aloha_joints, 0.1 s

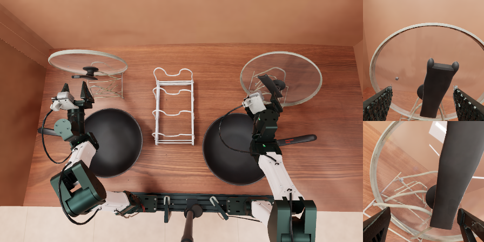R joints 2 85 40 23 15 -40, 433 -283 191, 90 -25 -36, 7 -74 67, 74. L joints 32 103 47 63 27 -7, 452 448 261, 99 9 11, 9 -99 7, 70. Camera 151 0 1019, 22 5 -98, 2 -100 -5
[0.559, 1.805, 0.817, 1.104, 0.473, -0.126, 0.77, 0.038, 1.476, 0.696, 0.404, 0.270, -0.699, 0.82]

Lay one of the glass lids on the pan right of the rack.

[0.555, 1.824, 0.781, 1.067, 0.473, -0.054, 0.78, 0.038, 1.476, 0.696, 0.404, 0.270, -0.699, 0.82]
